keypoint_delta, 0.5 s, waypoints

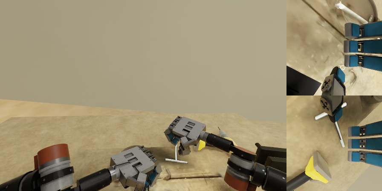R 180 489 563, 17 96 24, 23 20 -95, 29, tips -99 -65 136, -96 -107 133, -70 -123 129, -44 -138 125. L 10 498 340, -7 100 -2, 35 4 94, 7, tips -99 74 130, -84 90 117, -56 102 111, -30 114 101. Base. Camera 547, 0 35 94, 100 0 0

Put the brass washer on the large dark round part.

R500500500499499504501501496t500500500i500500500m500500500r500500500 L490490686494500507513500494t500500500i500500500m500500500r500500500 B500500500
